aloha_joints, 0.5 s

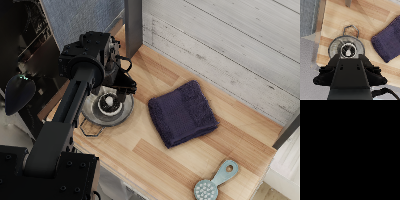R joints 28 13 17 1 58 8, 287 152 79, 2 0 -100, 32 -95 1, 42. Camera 61 -91 764, 34 23 -91, 57 -82 0
[0.497, 0.234, 0.296, 0.017, 1.019, 0.132, 0.75]

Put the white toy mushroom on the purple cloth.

[0.501, 0.253, 0.288, 0.033, 1.033, 0.131, 0.75]
